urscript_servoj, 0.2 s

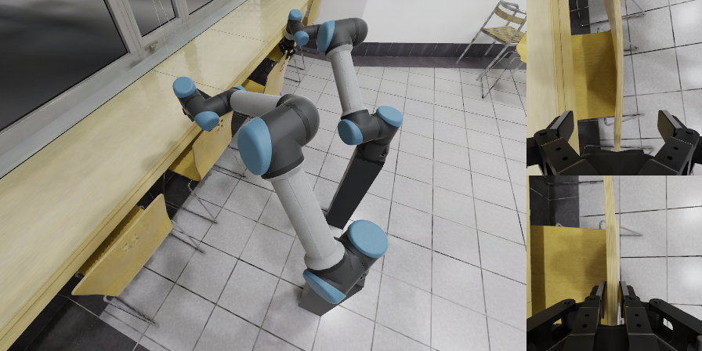R joints -229 -36 57 -129 -89 43, 682 -876 90, 22 -23 -95, -97 1 -22, 15. L joints -206 -47 70 -131 -103 69, 774 7 151, 19 -34 -92, -97 9 -23, 85. Camera 171 672 887, 24 -55 -80, -92 -40 0
servoj([-3.9965, -0.6344, 0.9918, -2.2481, -1.5549, 0.7580]) # right
rq_move(211) # right
servoj([-3.5973, -0.8268, 1.2153, -2.2910, -1.7912, 1.2093]) # left
rq_move(1) # left

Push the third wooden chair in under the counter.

servoj([-3.9789, -0.5947, 0.9217, -2.2263, -1.5613, 0.7627]) # right
